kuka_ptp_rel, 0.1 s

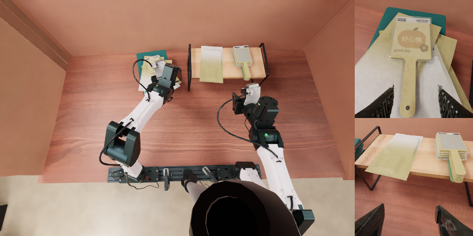R joints -1 54 40 -12 -10 -5, 333 -233 247, 89 14 -43, 15 -99 -1, 52. L joints -26 105 80 -22 -31 -30, 474 123 186, 74 21 -63, 29 -96 2, 48. Camera 16 35 900, 31 1 -95, -2 -100 -2

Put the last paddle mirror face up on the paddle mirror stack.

L: PTP_REL {A1 -0.04, A2 0.59, A3 -1.05, A4 1.43, A5 0.07, A6 -0.07}
L: GRIP(48.4)
